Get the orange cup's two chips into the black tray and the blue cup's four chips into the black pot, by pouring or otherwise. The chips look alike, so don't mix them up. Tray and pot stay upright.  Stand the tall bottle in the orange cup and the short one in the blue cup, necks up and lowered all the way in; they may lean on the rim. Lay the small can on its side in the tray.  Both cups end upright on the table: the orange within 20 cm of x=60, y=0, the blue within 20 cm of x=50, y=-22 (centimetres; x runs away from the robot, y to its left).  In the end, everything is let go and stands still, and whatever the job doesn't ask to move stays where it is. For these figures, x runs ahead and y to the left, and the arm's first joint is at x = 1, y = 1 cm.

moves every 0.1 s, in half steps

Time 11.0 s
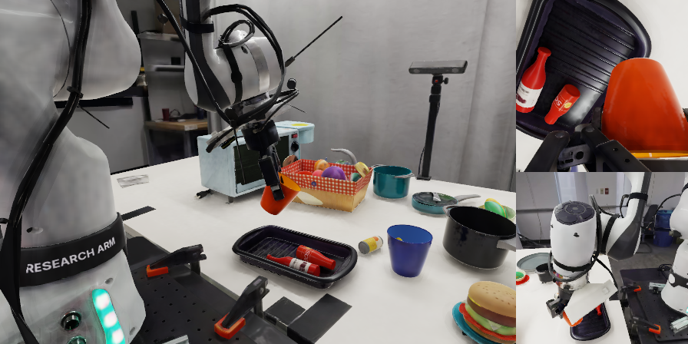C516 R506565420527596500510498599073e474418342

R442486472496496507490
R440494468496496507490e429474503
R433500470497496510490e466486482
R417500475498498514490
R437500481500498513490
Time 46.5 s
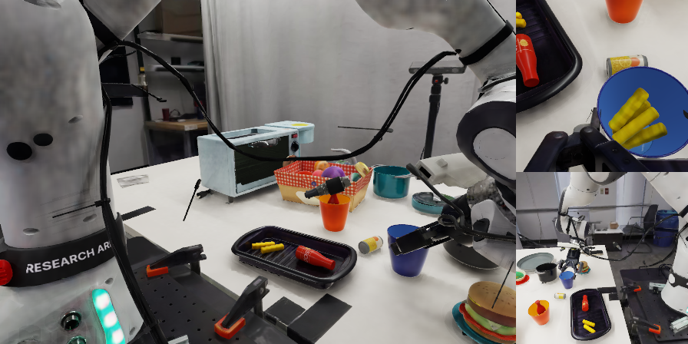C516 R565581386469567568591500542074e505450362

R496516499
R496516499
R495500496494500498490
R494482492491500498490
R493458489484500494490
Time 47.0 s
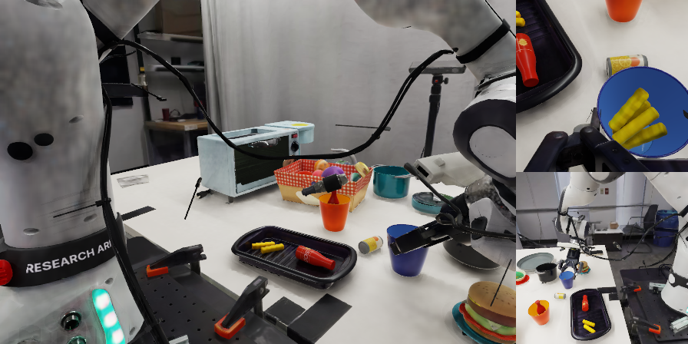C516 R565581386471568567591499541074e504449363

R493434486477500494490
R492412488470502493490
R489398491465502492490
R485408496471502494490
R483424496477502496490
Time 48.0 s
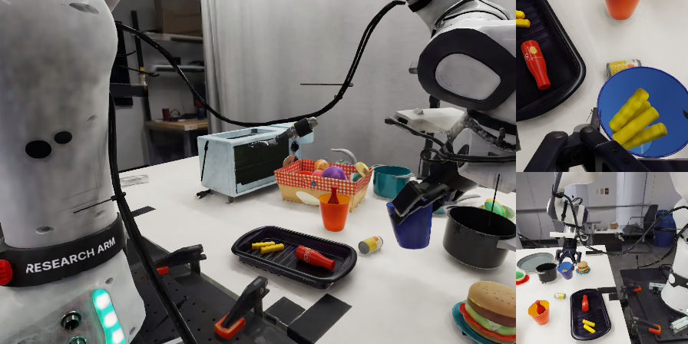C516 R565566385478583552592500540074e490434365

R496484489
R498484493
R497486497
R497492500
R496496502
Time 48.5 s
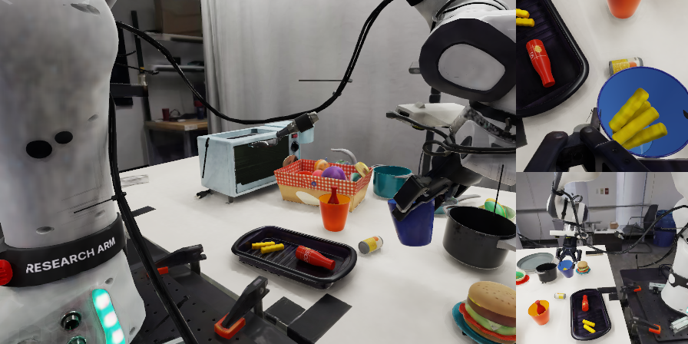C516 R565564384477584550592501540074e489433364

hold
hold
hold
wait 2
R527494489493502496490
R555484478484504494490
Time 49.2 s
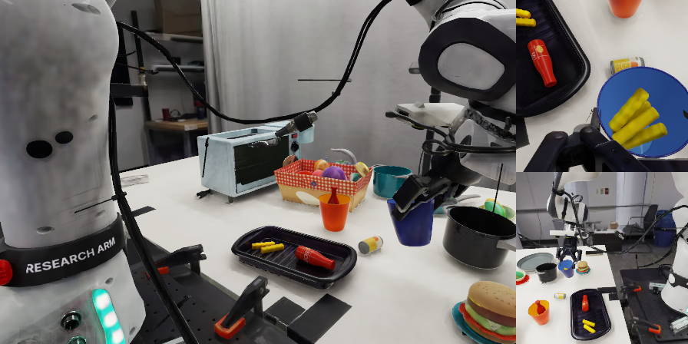C516 R565564383477584549592502540074e488433364

R565482479482506493490
R582478477478506489490
R589478475475506489490
R595478470471506488490
R579488477476506491490
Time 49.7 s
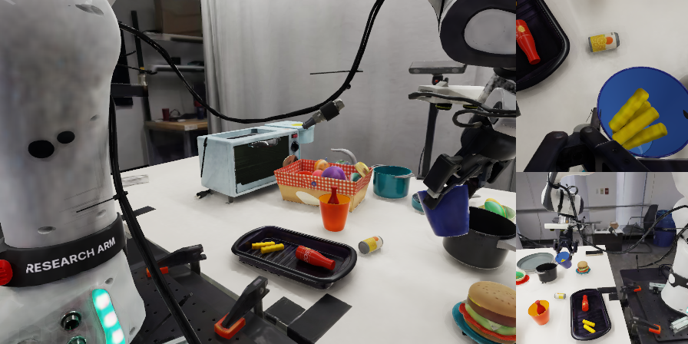C516 R577557378484591539594502535074e488433364

R583492476475506489490
R588496472472506490490
R598492467468506489490
R582498477474504491490
R587506477474504491490
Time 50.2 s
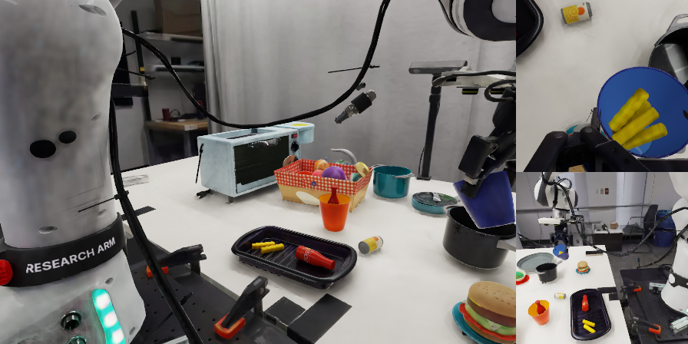C516 R590552373490596526595501531074e490435366

R593514473471504491490
R604516467468506489490
R604534472459506487490
R602550478453506484490
R574556499448502485490
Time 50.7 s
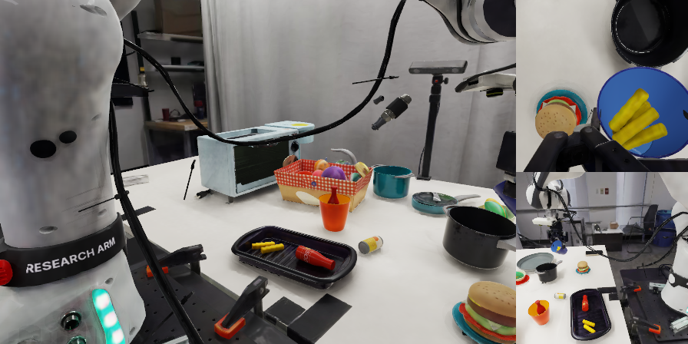C516 R604552367498600506597500525074e493443372

R547554519443500484490
R527544533440498484490
R518532538440498484490
R513524534442496482490
R514520527442496482490
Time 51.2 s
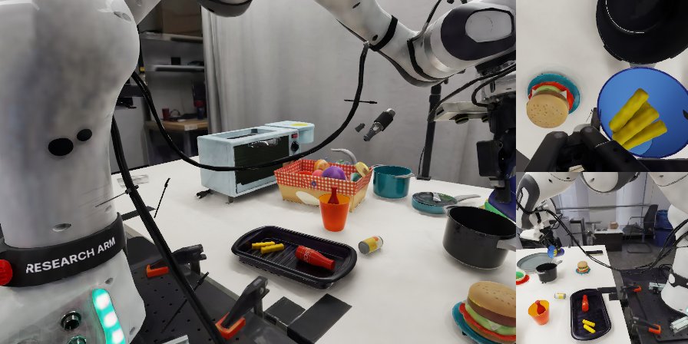C516 R606556373506596472597501524074e489452386

R515520523442496482490
R516520521440496484490
R515520520440496484490
R510518519441496487490
R509518521442498488490
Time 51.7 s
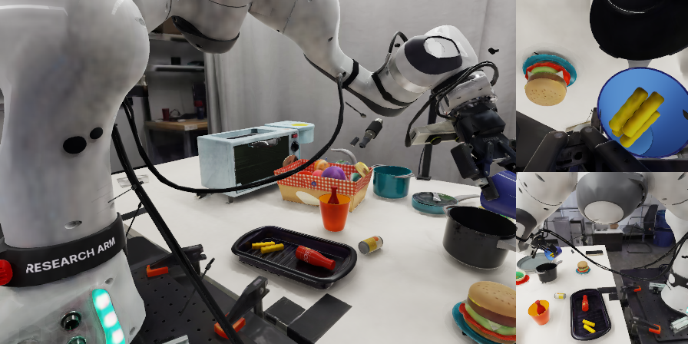C516 R605556377516580442597498524074e483464398

R507516519444498489490e491622545
R510518516454498493490e496608533
R508518515455496494490
R508518515455496494490
R507518514461496496490
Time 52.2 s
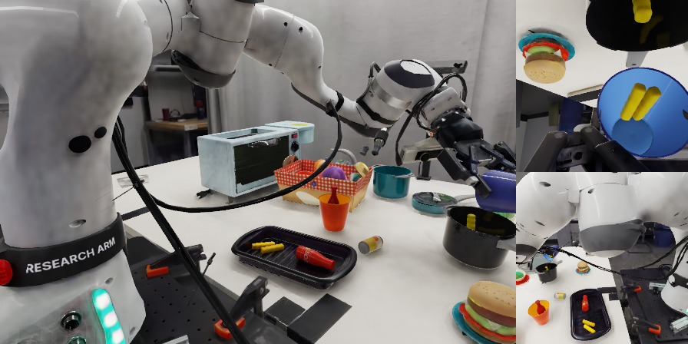C516 R605555380521560423597498524074e480478404

R506522515467496496490
R504524514471498497490
R502524510479498500490
R502524507485498503490
R502526504491498505490
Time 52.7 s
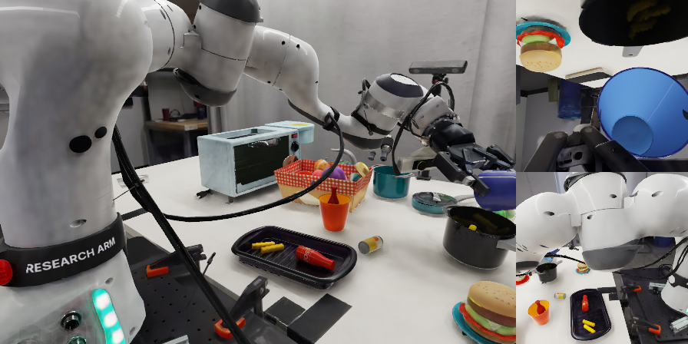C516 R606554381523549416597497525074e480486405

R500526503493498505490
R499528502495498506490
R499530502495498506490
R499528502496498507490
R502524501498498506490
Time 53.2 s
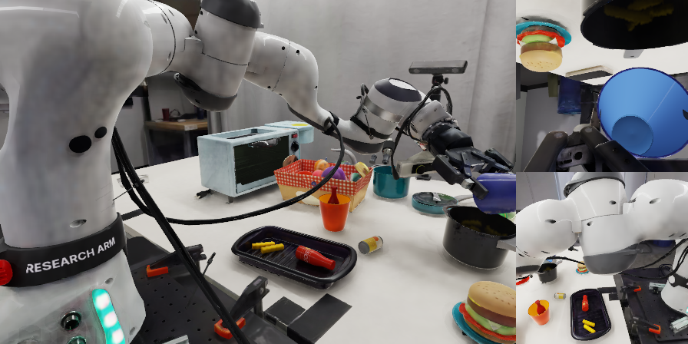C516 R606556381523547415597498525074e480488405

R502516501
R502508501
hold
R497500503
R495500503
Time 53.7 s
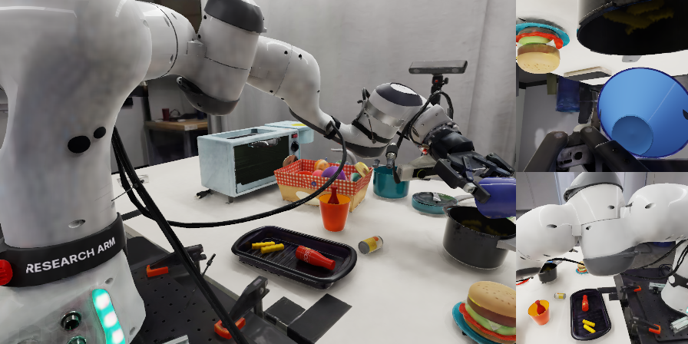C516 R607557381523547415597500526074e482490404

R495500503
R493500502
R493500502
R493500502
R494500500
R496500499
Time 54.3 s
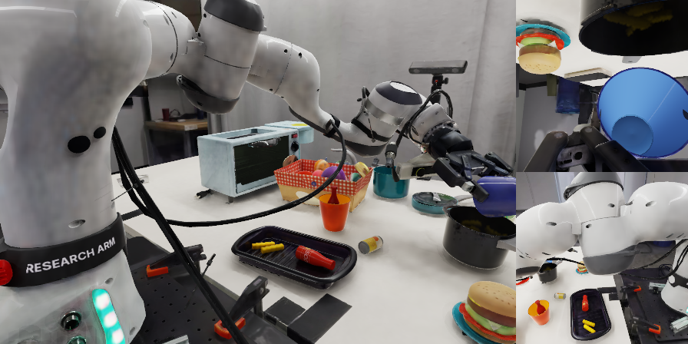C516 R606557382523548415597500526074e482489404

R497502497
R498502496
R498502496
hold
hold
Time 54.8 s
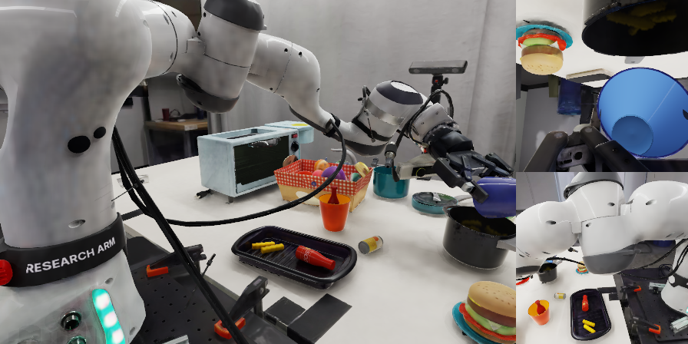C516 R606557381522548415597501525074e482488404

hold
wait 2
R503496497512498502490
R504494493523498506490
R504488485536500510490
R501482480545500512490
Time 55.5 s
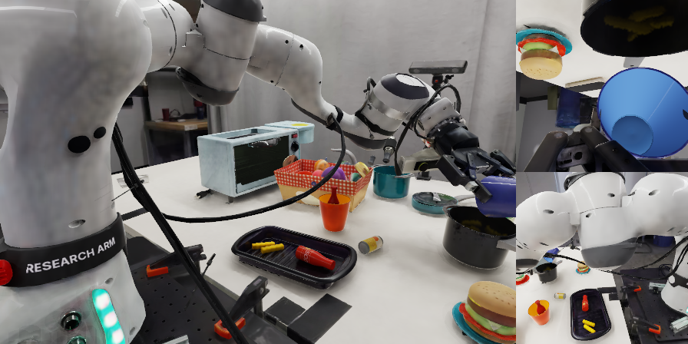C516 R607557380521557420597501526074e481483404

R490478484552500512490
R481480489557500513490
R465486495558500515490
R453490500558500515490
R446498502558500515490
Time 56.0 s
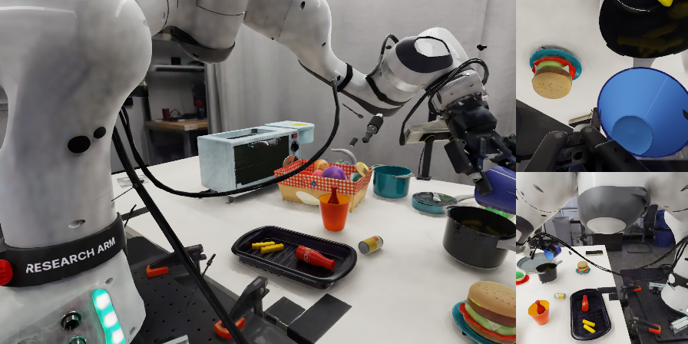C516 R603554378514581443597501525074e480465400

R442504504557500513490
R442508504557500513490
R445510501556500511490
R449510499556500511490
R451510496556500511490
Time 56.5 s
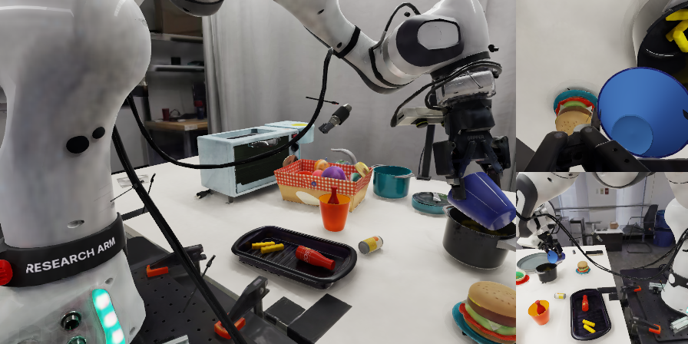C516 R591558380505596473596502526074e478448391

R455510494556502511490
R460510492556502511490
R462510492558504509490e526434404
R466510490556504508490e529444407
R468512489555504509490
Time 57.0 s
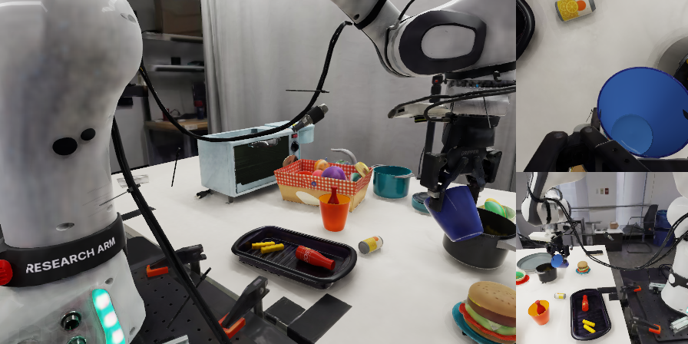C516 R582562382496600508596502527074e482437378

R470514486553504508490
R472518484552504510490
R469522481552506512490
R471528481554506514490
R474530481552506515490
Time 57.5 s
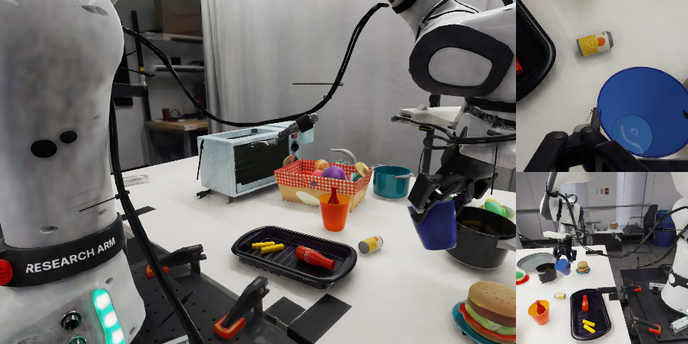C516 R574567383488590542596500528074e489434367

R480536478551506514490
R485542477551506514490
R495554475539506512490
R503560471528504510490
R512558473519504508490
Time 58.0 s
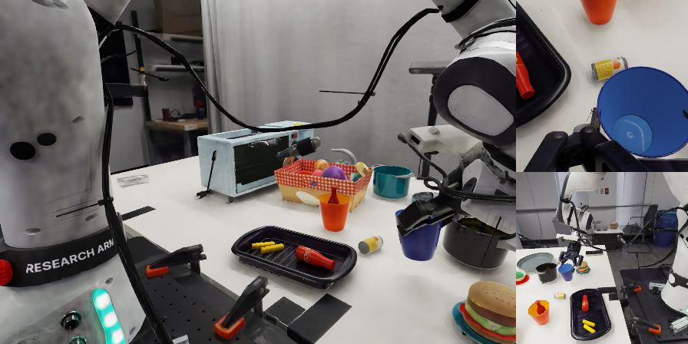C516 R568571383483573566596498527074e497438359

R516552477512504507490
R519544477508504506490
R519540474505506507490
R520538473503506505490
R520540470502506504490
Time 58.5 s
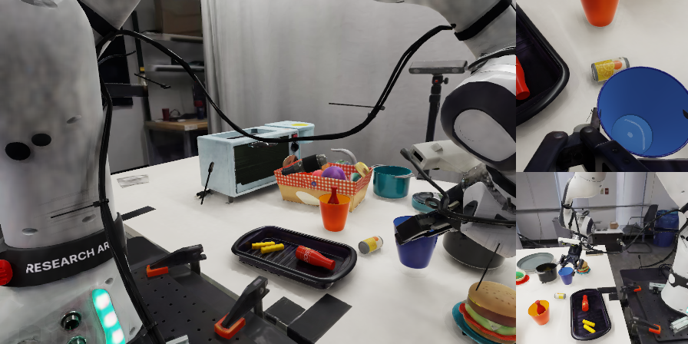C516 R568576384481569570596498528074e501443359

R519542469502506504490
R517540467500506506490
R517534467500506506490
R519528469500506506490
R519524469499506504490
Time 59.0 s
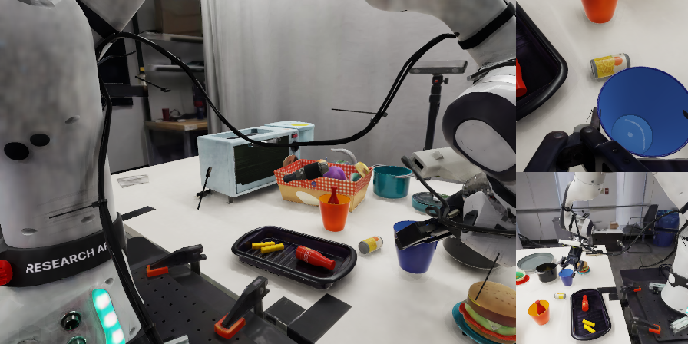C516 R568578384481569570596498528074e503445359

R517524470499506504490
R516524469499506504490
R513522472499506504490
R510516479
R506508490
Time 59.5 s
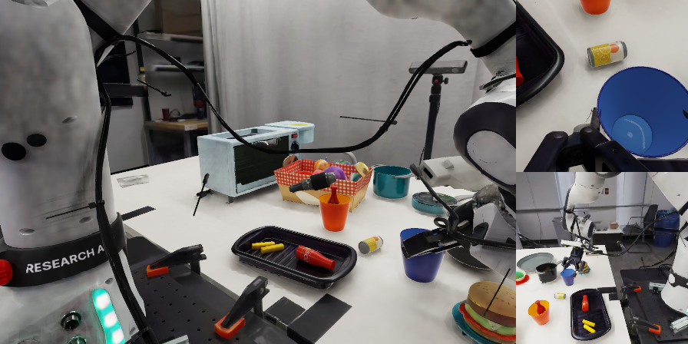C516 R570581381482568571597499525074e505447358

R503502497
hold
hold
hold
hold
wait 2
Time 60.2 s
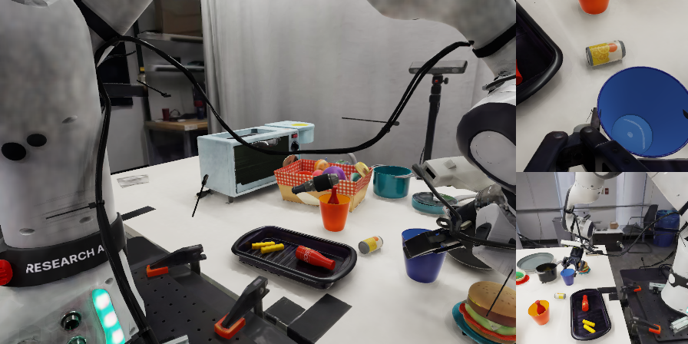C516 R570581381482568571597500525074e505448358

hold
hold
hold
hold
R498502499500500500514
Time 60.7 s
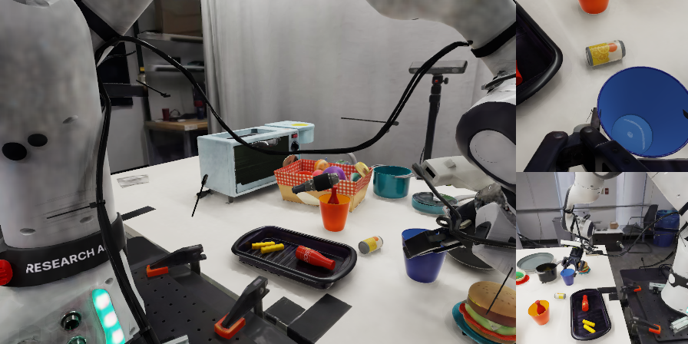C516 R570581381482568571597500525074e505448358

R498502499500500500514
R498502499500500500514
R497500500500500500508
R499496502
R500494503
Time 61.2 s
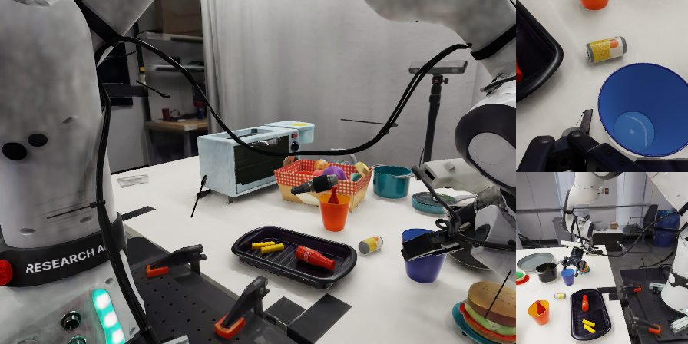C516 R570582380482569570597500525088e505448358

R500494503
R500494503
R500494503
R500494503
R500494503
R500494503
R500494503
R500494503
R499496502
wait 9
R505484478
R509470458
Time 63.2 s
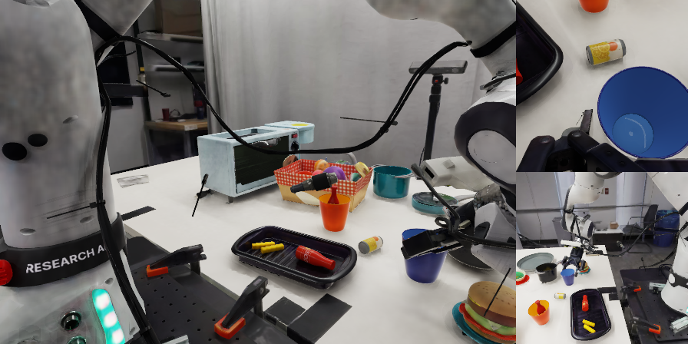C516 R570580380482569571597500525088e504447358

R509442440500496500500
R504416427500492500500
R472402453500480500491
R443398484497472500491
R418422514496468499473
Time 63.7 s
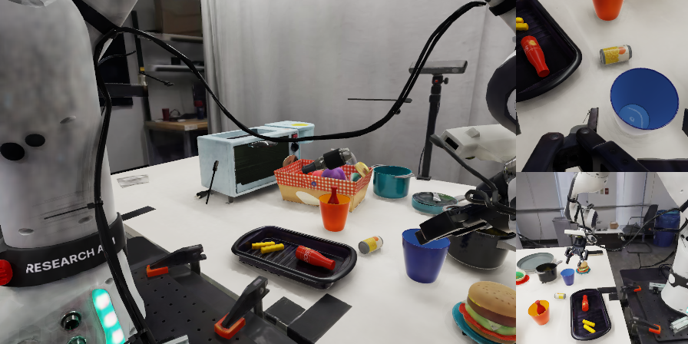C516 R569567372478569569595498532077e500440353

R402446533494466500480
R394468539493466499483
R421486523494474498494
R426500516494476495482
R426508511494474495482
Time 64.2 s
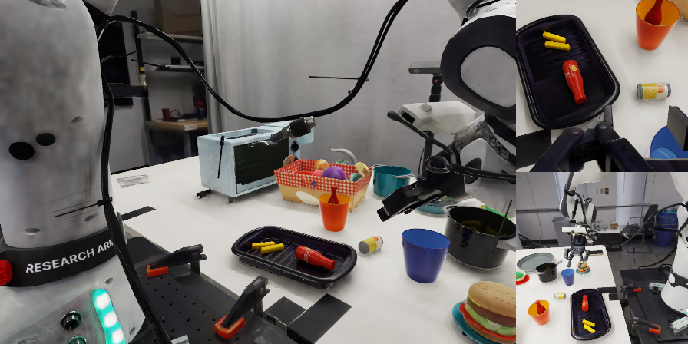C516 R553561380466570563588499548050e491431355

R418512514492472494486
R440510510494478495500
R439516514492476494500
R437524515492474494500
R431532517492472494500
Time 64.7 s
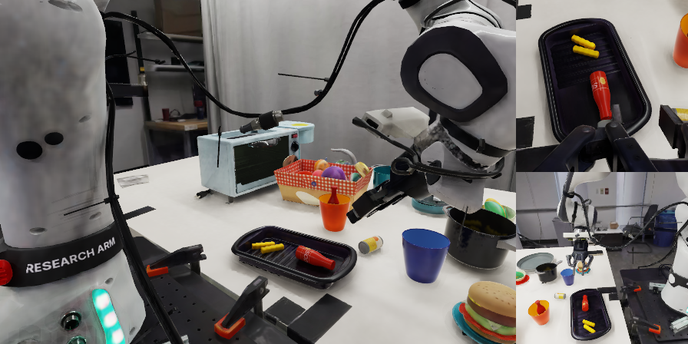C516 R539564384458571556580500561041e487429358

R447528513492478494500e485492506
R458534509494480495500
R469536503495482493500
R477538499497482495500
R483538496497484495500
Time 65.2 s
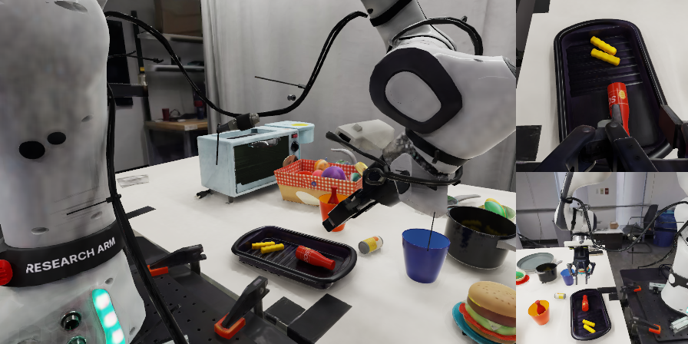C516 R530569388453572550572499569041e486428360

R487538494495486496500
R494536492494488495500
R498536490493490496500
R503536490494492498500
R503536490494492498500
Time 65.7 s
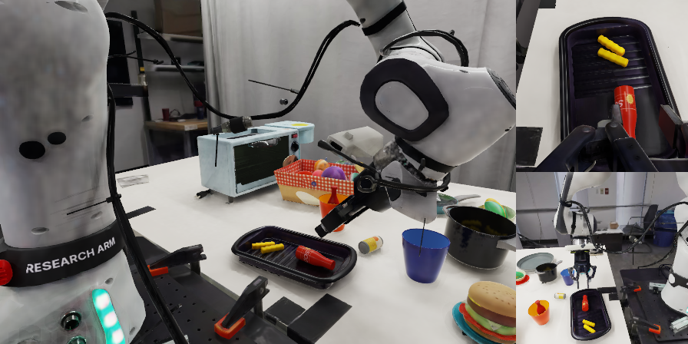C516 R526572389451573548569499572041e486429361

R506538490495492496500
R508540491495492496500
R509534492495494496500
R514528493495496496500
R515524494495496496500
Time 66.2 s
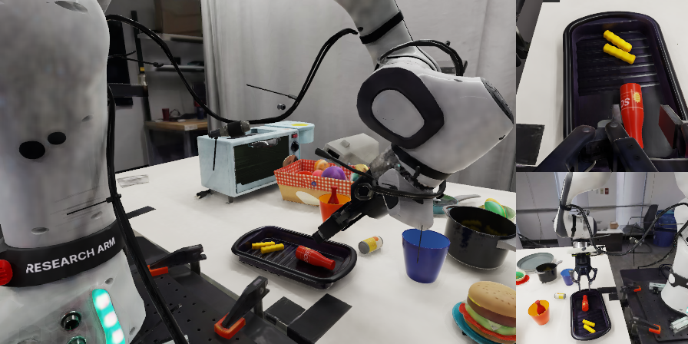C516 R525575389450573546568500573041e487431362

R518520494
R517518496
R517518496
R514518496
R511514496
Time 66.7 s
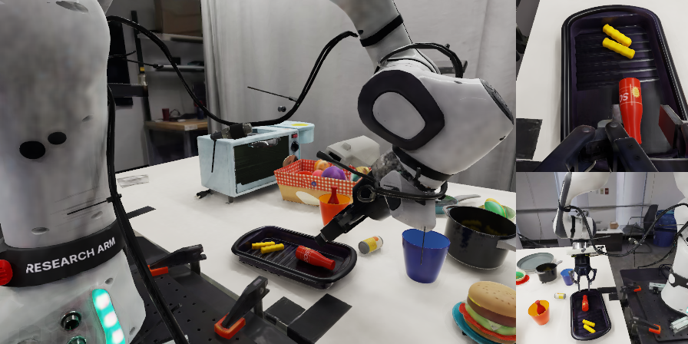C516 R526577388451574545567499574041e488431363

R508508496
R505504497
R503498497
R501496498
R498494499
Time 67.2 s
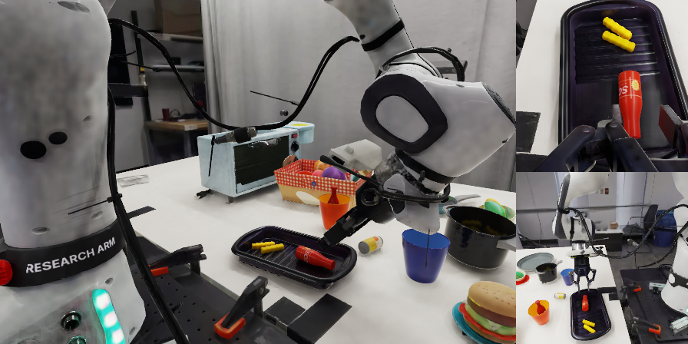C516 R528578388451575544566500575041e489433364

R497494500
R496494502
R496494502
R496494502
R496494502
R496494502
R497508500
R499522502
R497536500
R500546500
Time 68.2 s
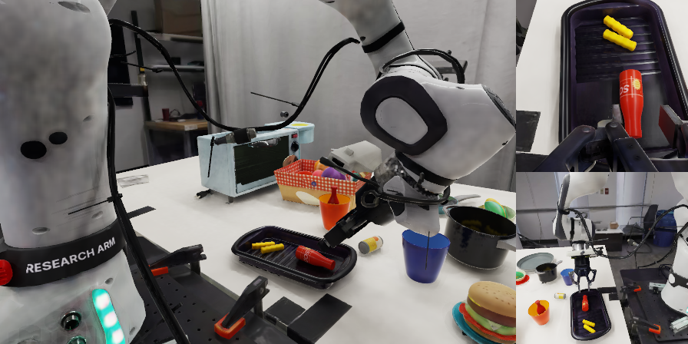C516 R527579387451575544566500575041e489434364

R500548500
R504548501
R509544505
R510540506
R510538506
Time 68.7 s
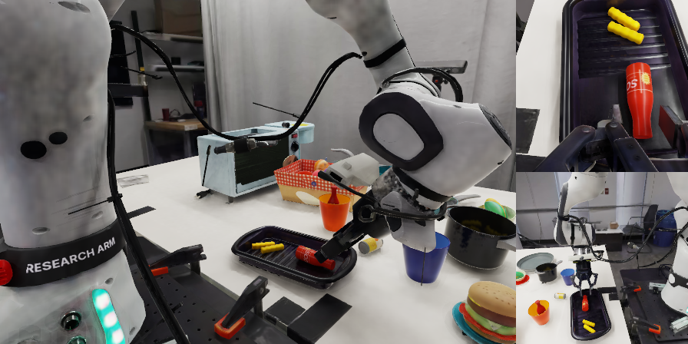C516 R526584387450574544566500575041e492437367

R512534505
R513532503
R513534503
R513530503
R513526503
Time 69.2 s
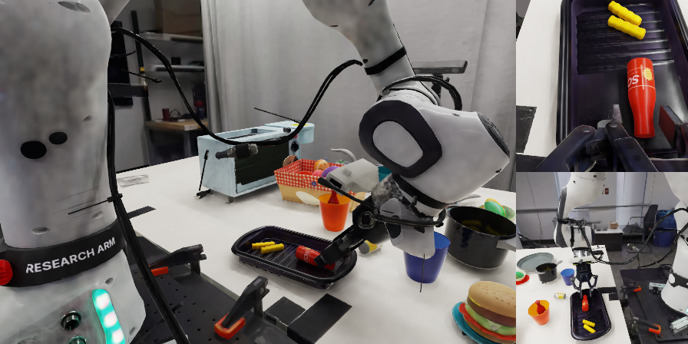C516 R526587387449574544566501575041e493439368

R513522503
R513520503
R509516502
R504510501
R503506500
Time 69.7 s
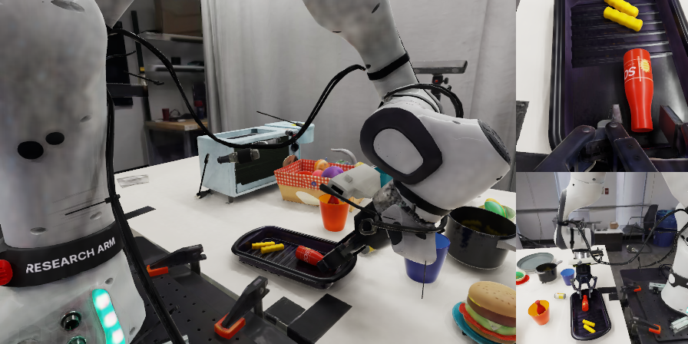C516 R527590387451575544567500575041e495440367

hold
hold
hold
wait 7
R497498500502502501460
R497498500502502501460
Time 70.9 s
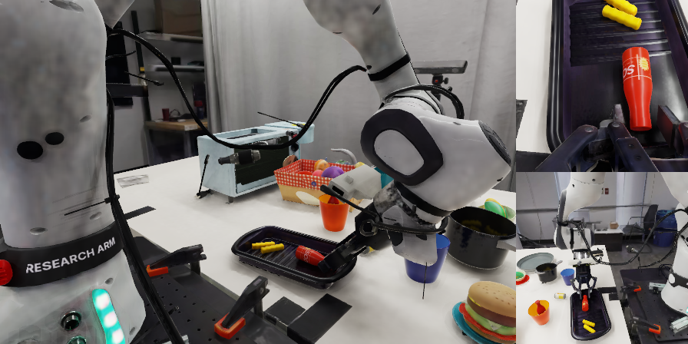C516 R528590388451575545567500574032e495441367

R497498500502502501463
R497498500500500500473
R496498499500500500481
R496498499500500500481
R497498500500500500481
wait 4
R493474496
R490452494498500499490
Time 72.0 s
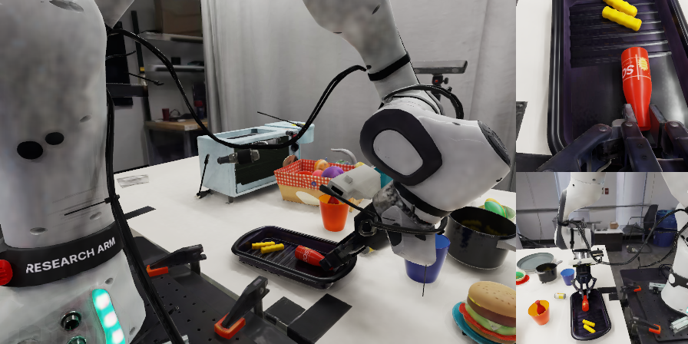C516 R527589388451574545567499574019e494439367

R499426492492498488490
R510408488485496480490
R527406486476494469490
R534408487468494463490
R542416488465494458490
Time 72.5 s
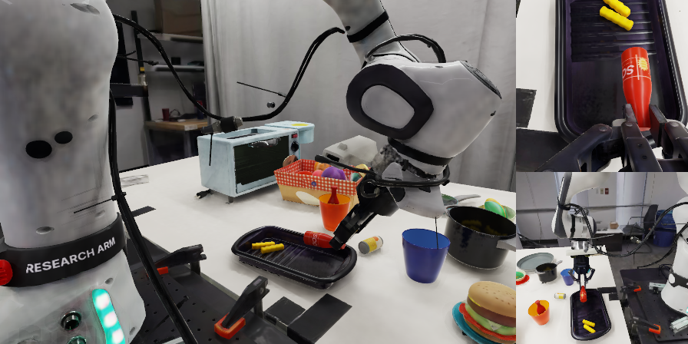C516 R533577386463586536564496576019e483428363

R543422489465494455490
R546428486466494456490
R548430486466496456490
R553432484468496455490
R557432485468496455490
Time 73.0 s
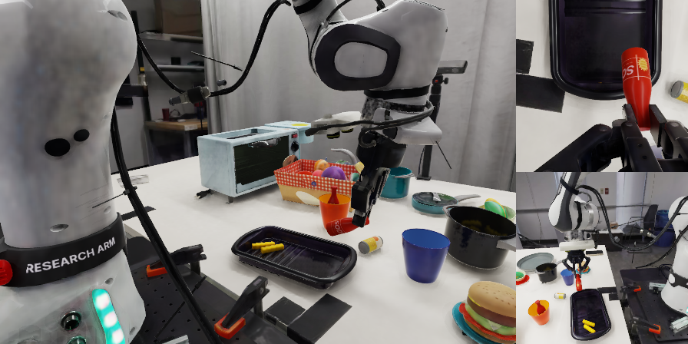C516 R543565383489598514559495581019e469419357

R558434486469496453490
R561436489470496454490
R563438490472496453490
R566440493473496454490
R569444492473496454490
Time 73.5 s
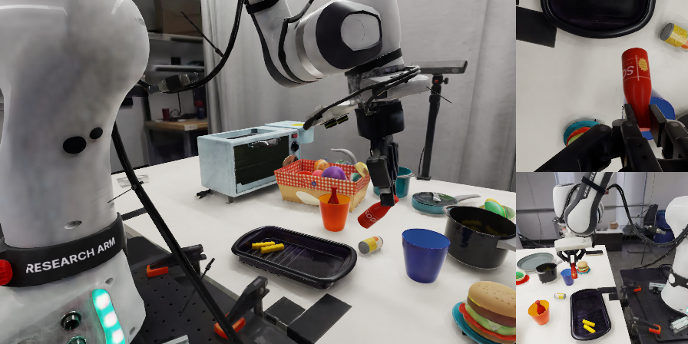C516 R554555380519598493553496585019e463415352

R575446492473496454490
R580456491472496453490
R584464490472496453490
R576472493477498462490
R576488493475496461490e503528586
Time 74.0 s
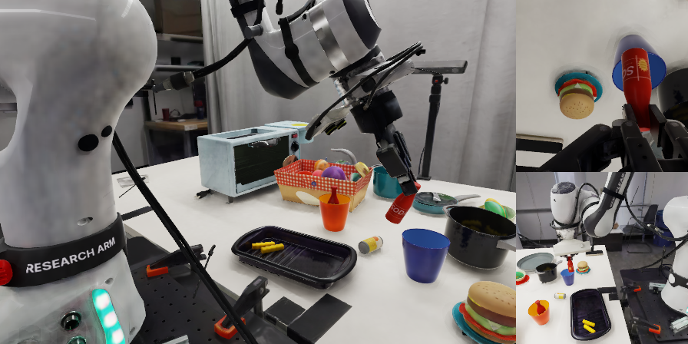C516 R563550378541589481549496587019e461415354

R576498496472496458490e500540615
R569500495474496463490
R558506499476496464490
R550504506477496465490
R546502507480496468490
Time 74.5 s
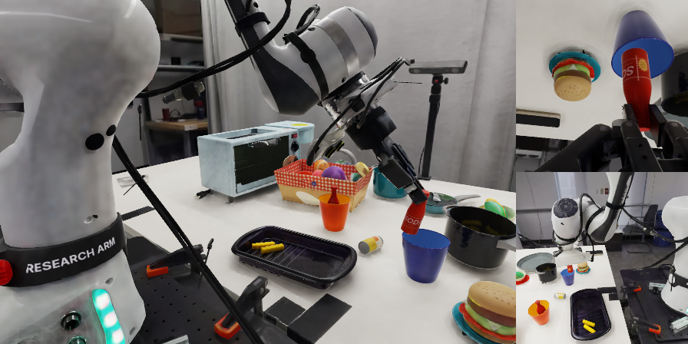C516 R566554377555579472547498588019e461420368

R544498510480496471490
R545490509484496476490
R542488509487496478490
R542488509488494480490
R539488509490494481490
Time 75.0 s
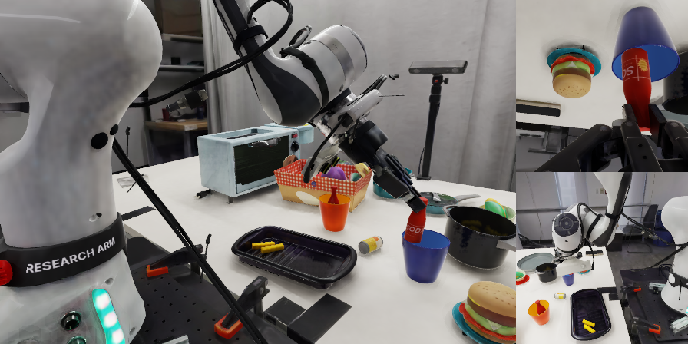C516 R566558377561572467547501588019e458426380

R539484509491494482490
R538480511494496485490
R538476511496496486490
R537474512496494489490
R535474511496494489490
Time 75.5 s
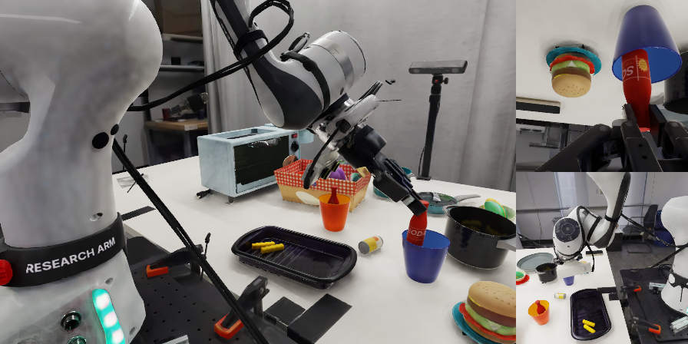C516 R567559377563570466546501589019e456429384

R535474511496494489490
R529478512498496490490
R519488508498498493490
R509496505
hold
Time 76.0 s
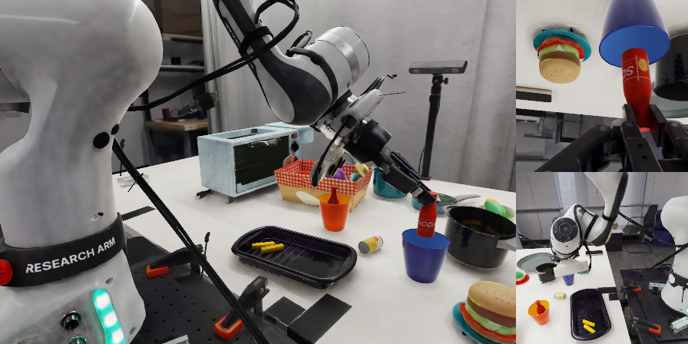C516 R571556379567567467545500589019e456430385

hold
hold
hold
hold
R500516497
R501532496
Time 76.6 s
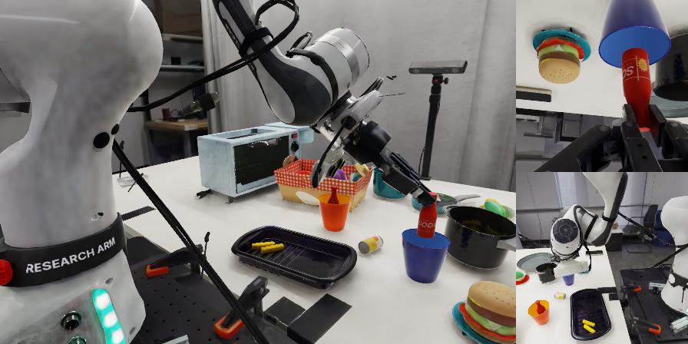C516 R571556379567566467545499590019e455431387

R502552494
R505568491
R508560494
R511560496
R511556499
